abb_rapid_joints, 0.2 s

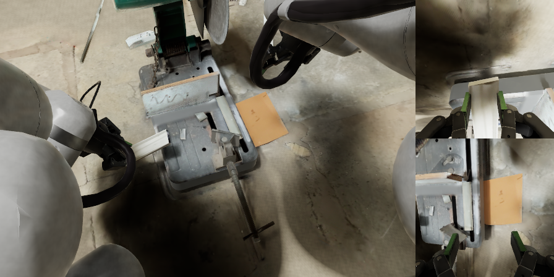R joints 14 -2 -10 -130 24 135 -29, 547 -134 255, 14 31 -94, 32 -91 -25, 79. L joints 42 -10 -31 -158 -52 141 -49, 387 236 126, 14 -39 -91, 96 26 4, 42. Camera -2 5 846, 52 3 -86, 1 -100 -3
T_ROB_R: MoveAbsJ [13.6,-2.1,-9.8,-129.8,24.4,134.6,-28.7], vmax, fine, tool0;
T_ROB_R: g_MoveTo 79.2;
T_ROB_L: MoveAbsJ [41.9,-10.1,-31.2,-158.2,-51.5,141.4,-48.7], vmax, fine, tool0;
T_ROB_L: g_MoveTo 41.8;

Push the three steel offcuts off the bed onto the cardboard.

T_ROB_R: MoveAbsJ [14.7,-14.9,-8.1,-138.7,27.6,136.0,-24.9], vmax, fine, tool0;
T_ROB_R: g_MoveTo 80.1;
T_ROB_L: MoveAbsJ [38.2,-15.9,-28.2,-157.4,-63.5,129.6,-42.2], vmax, fine, tool0;
T_ROB_L: g_MoveTo 1.7;
